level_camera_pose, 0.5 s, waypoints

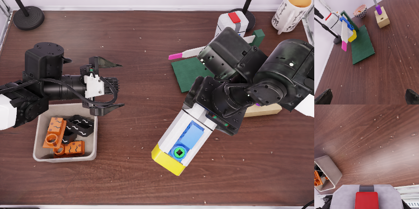R 99 508 218, -32 94 12, 83 34 -44, 74. L -96 557 316, 86 42 28, 4 50 -87, 93. Camera 723, 0 90 43, 100 0 0
R525627304468594512583534456074 L476639329586542528504550413093

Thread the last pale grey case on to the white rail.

R500619333473570566596520519033 L463653357593525526494581442094
